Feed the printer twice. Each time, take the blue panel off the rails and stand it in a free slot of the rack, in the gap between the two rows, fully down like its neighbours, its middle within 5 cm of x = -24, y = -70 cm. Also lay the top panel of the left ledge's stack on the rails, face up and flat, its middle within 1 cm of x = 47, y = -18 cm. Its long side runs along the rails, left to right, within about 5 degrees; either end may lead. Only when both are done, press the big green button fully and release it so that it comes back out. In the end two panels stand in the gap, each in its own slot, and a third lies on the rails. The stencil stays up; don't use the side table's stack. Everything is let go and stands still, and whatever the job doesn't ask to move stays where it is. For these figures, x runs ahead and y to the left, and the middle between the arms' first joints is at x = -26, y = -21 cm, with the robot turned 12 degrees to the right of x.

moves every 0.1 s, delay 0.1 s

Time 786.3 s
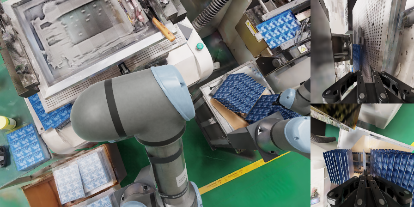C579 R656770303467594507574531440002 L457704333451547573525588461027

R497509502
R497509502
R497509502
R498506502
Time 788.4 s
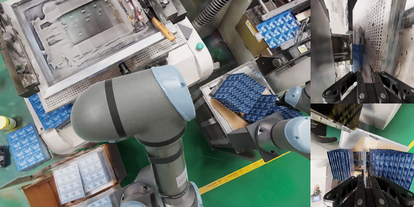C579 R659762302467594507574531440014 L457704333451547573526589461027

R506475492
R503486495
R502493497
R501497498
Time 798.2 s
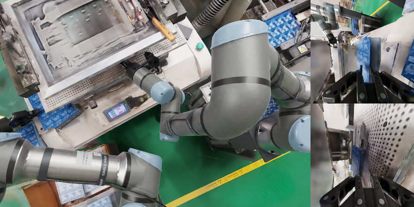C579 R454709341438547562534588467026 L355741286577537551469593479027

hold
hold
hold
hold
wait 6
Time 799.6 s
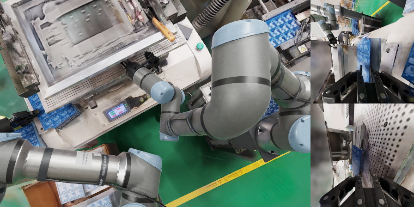C579 R454709342437547562533588467026 L356741286578536551470593480021

R474502527 L499485500503500496485
R467504535 L500485500503500496494
R468504534 L501485501503500496495
R472503531 L502485501503500495500
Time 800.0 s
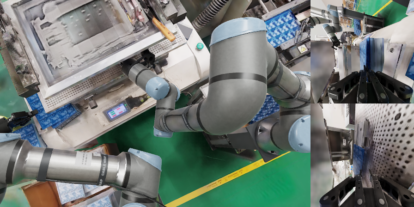C579 R448709346437547562533588467026 L356737286579533552473595482004

R479503524 L494480497502500496500
R484502519 L487474492
R489502513 L476472486
R493502509 L469473481
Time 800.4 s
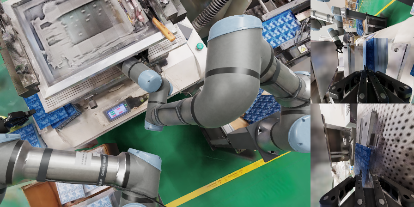C579 R442709352437547562533588467026 L355732285580529552476596484002

R496502506 L473480484
R498502504 L481488488
R499502502 L489494493
R500502501 L494498496
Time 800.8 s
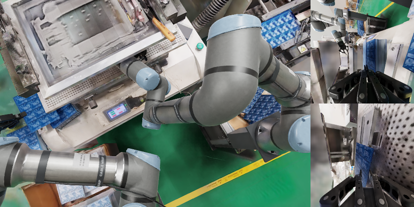C579 R441709354437547562533588467026 L349726281580529552476596484002

L497499498
L498500499
hold
hold
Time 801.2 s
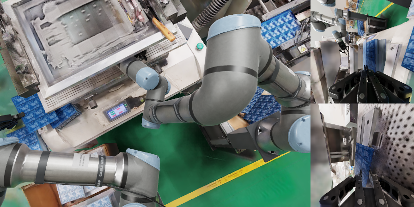C579 R441709354437547562533588467026 L348726281580529552476596484002

hold
R501496499501500503473
R501492499502501505473
R501488499504501508473
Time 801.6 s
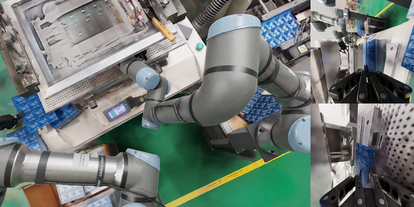C579 R441709354437546563533589467026 L348726281580529552476596484002

R501485498505501510490
R500483499505501511484
R500482500506501511493
R499482501506501511494
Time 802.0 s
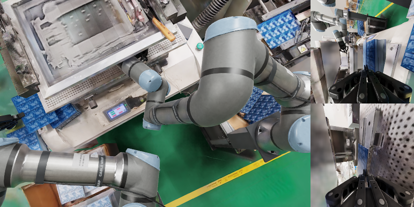C579 R441706354435539565526592470006 L348726280580528552476596484002

R498482502506501511495
R500482498504501509495
R503483495503500506496
R504487494502500504497
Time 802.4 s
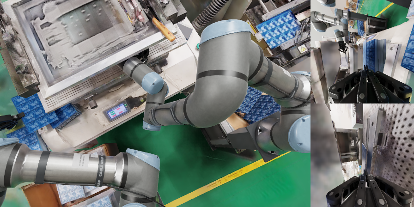C579 R441702355432531567517595474003 L348726280580528552476596484002

R503491495
R502492497
R500494498
R500495499
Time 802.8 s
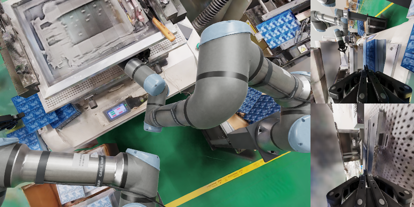C579 R442700354432529567515596475002 L348726280580528552476596484002

R499496499
R499496499
R499497499
R499497499
R499497499
R499497499
R499497499
R499497499
R499497500
R500498500
hold
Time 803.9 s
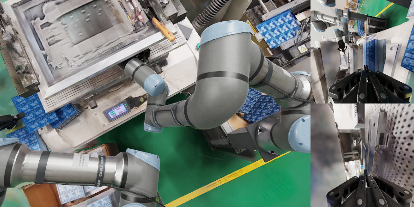C579 R442699353431528567515596475002 L348726280580528552476596484002

hold
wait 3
R510500492500500501498 L495491495499495502498
R519499483501501503498 L491482490499490504498
R541496469502502509498 L481472485498477508498
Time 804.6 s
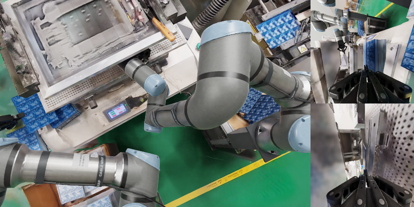C579 R443699353431528567515596475002 L347726280580529553476596484002

R559493458503504513498 L473464481497466511498
R579489454503505517498 L469460480495455514498
R593486454503506519498 L468458479495448515498
R604482462503506518498 L472458481495446515498
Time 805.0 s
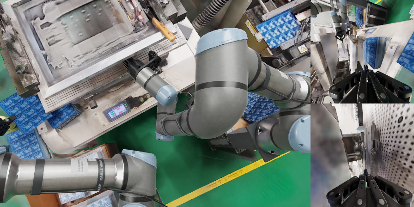C579 R455697345431520569505597477002 L342718276562537569473593474002

R611479470502506517498 L477458483496447514498
R614474483502506513498 L485457486498450511498
R615471493502505510498 L492455488500453509498
R614468506503505502498 L501454491503457507498
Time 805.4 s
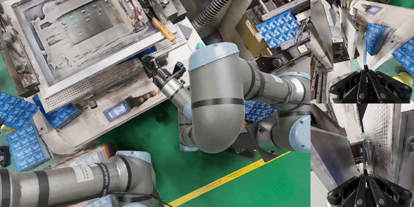C579 R481692338432509573490597478002 L335710272522546586477588458002

R612464517505504496498 L508453493506459506498
R610470530506502484498 L517454495509462504498
R609476541506501473498 L525455496511465503498
R606495546504498462498 L535460498514468502498
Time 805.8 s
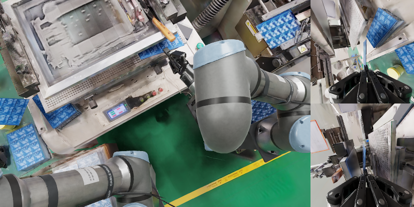C579 R508684342435508575491598482002 L335701270492545589487588454002

R605512548501496453498 L544464500516470501498
R605533541495493450498 L557471505517474501498
R605549533490492450498 L567479510518476500498
R605561519484490453498 L582488519518480501498
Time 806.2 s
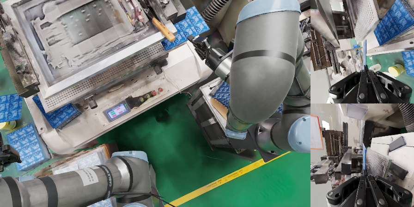C579 R532685355439528574527595486002 L342693270471537588494592460002

R604568508479490457498 L594496528518483501498
R603570493475489462498 L607502538516486502498
R602570482471489466498 L618507547515489503498
R601568469468489471494 L626509552514492504498
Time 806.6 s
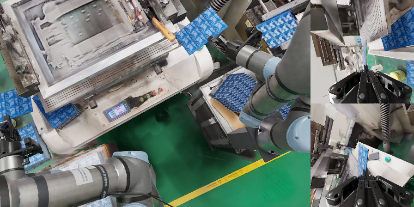C579 R556700359450558564561576479008 L356692275459527587498595470002

R599565459465488475491 L631509555514494505498
R598557447462486480488 L635506555513496506498
R596550439460485484486 L636503553513497506498
R591533434460482490495 L634499547513499505498
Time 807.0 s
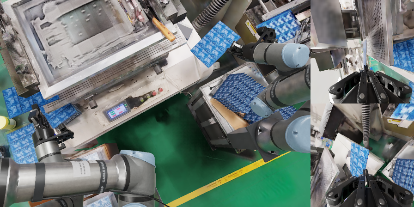C579 R581716352462584540580551469003 L381694287454518587495597478002

R586519432461481495500 L628496541513500504498
R500500500500500500500 L500500500500500500498
R500500500500500500500 L500500500500500500498
R483497513508504501500 L477501492
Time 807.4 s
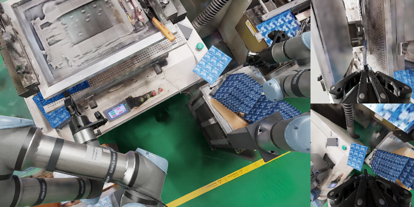C579 R600723340467594511588534468000 L407694298453509588492599486002

R481497515509505501500 L478500492
R487498509506503501500 L487500495
R493499504503502500500 L493500498
R497500502 L497500499
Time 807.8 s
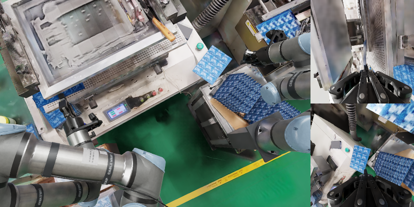C579 R596722343467593518587538467000 L402694296452510587492598484002

hold
hold
hold
hold
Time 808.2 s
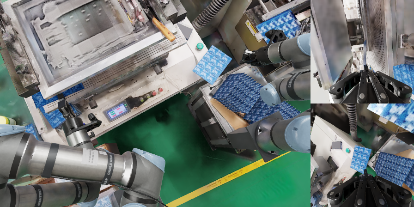C579 R595722343467592519587538467000 L401694296452511587492598484002

R502506488495497508526 L510501507500500499498
R503511476490494515526 L521502515499500498498
R505517460487492525526 L542503529499499496498
R507520448486491532526 L560504541498499494498
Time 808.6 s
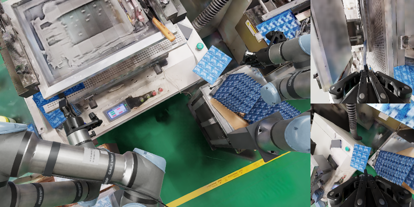C579 R596724341462592514586540467005 L403695298452511587493598484002

R505524440487492536516 L574504550498499493498
R503526435489493538500 L582504556498499492498
R497533438489495539500 L586504560498499492498
R491539443489496540500 L586504563497499492498
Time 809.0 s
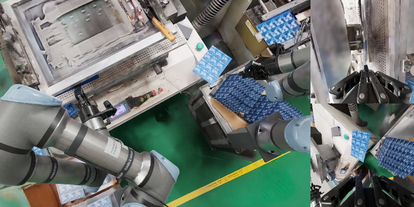C579 R598730327439579499575558467026 L418696310452515587499598482002

R487549459491498536500 L578504571497499491498
R485557473492499533500 L569503579497499491498
R486563494499501524500 L553503581497499492498
R488566509504502516500 L538503580498499492498
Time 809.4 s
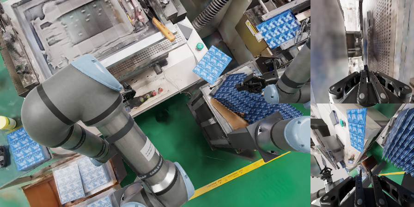C579 R595741316418557490556574463026 L436697327453520586506598480002

R490559529515504506500 L519505572498499495498
R492551544523506499500 L504507564499499496498
R492536558529510495500 L495510551
R491523567534513494500 L491513539
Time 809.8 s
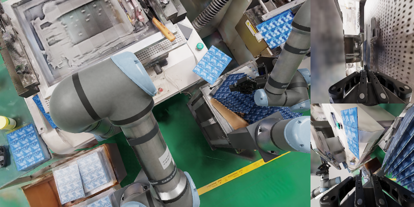C579 R593756322414550497549581468026 L441698345454524585511597479002

R489516564528511495500 L493512526
R488513557522509497500 L495509515
R490509540514506499500 L498506508
R493507526508503500500 L499504504
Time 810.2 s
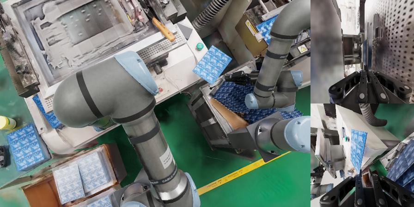C579 R590761337416552517550585484026 L439700352453524585512597479002

R496504514504502500500 L500503502
R498502507 L501502501
R499501504 L501502500
hold
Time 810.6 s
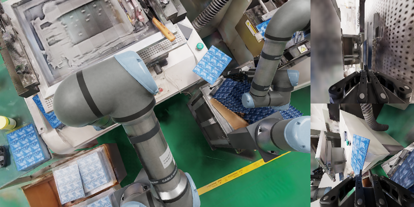C579 R588762341417551521549586487026 L438701353453524585512597479002

hold
hold
hold
L501501500500500500525
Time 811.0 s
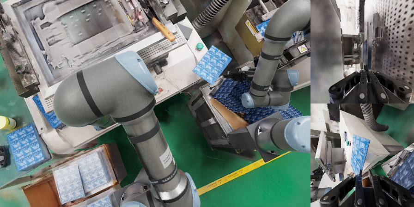C579 R588762341417551522549586487026 L439701353453524585512597479002

L500502500500500500525
L500504500497500499525
L500506501495501498525
L500512501489501495514
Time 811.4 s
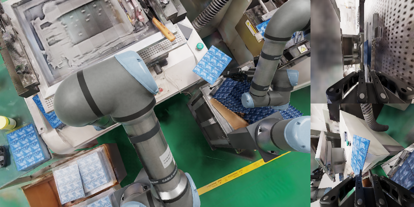C579 R588762342417551522549586487026 L439702353454525585512597478020

L500516501484501493500
L499517500483500492500
L499518500482500491500
L504512490487500494500
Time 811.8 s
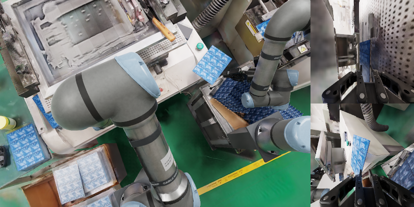C579 R588762342417551522549586487026 L439705353456537582517593468027

L508507481491500496500
R490499502 L517500463495500498500
R481499506 L525495448
R477499507 L531490436
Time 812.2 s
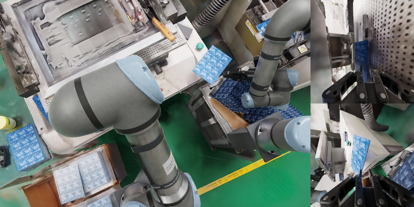C579 R587762342417551522549586487026 L441708349458546578521589459027

R476499508 L535487429
R481500506 L537485425
R485500505 L537484424
R489500503 L533485433
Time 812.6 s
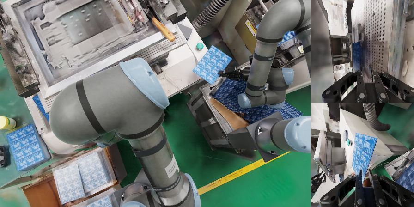C579 R582762343417551522549586487026 L449706333458547578522588459027

R493500502 L528487442
R496500502 L520490460
R498500501 L512493475
L507495486
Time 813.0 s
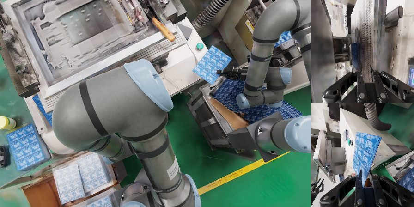C579 R580762344417551522549586487026 L457703319458547578522588459027

L503497493
L502498497
L501499499
L500499499
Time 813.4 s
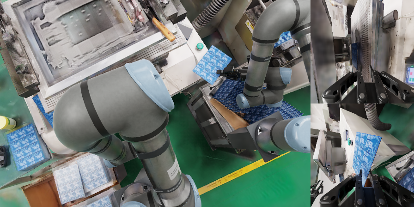C579 R580762344417551522549586487026 L458702317458547578522589459027

hold
hold
R501494500498501502473
R502488500496501504473
R502482500493502505473
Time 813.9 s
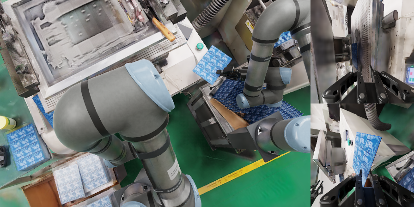C579 R580762344417551522549586487026 L458702317458546578522589459027

R503478500492503506490
R500475500491503506484
R497474499490503506490
R490472496490503506491
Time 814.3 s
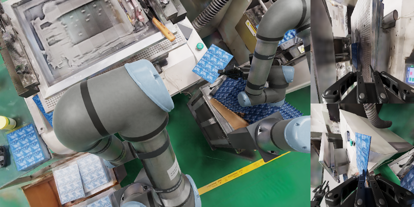C579 R580757344415549520545587480008 L458702317458546578522589459027

R485470493490503506492
R479472489492502505493
R475474485495502503494
R476473482497501502495
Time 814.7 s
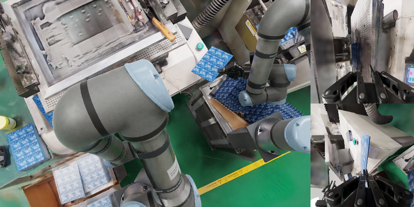C579 R577751342413546518541587472004 L458702317458546578522589459027

R477471480
R484477484
R489483489
R494490494
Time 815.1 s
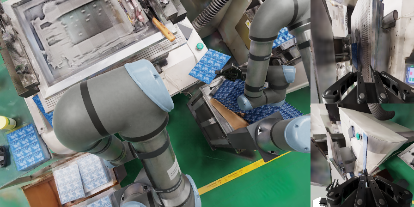C579 R572745338413546518539587470002 L458702317458546578522589459027

R497494497
R499497498
R500498499
hold
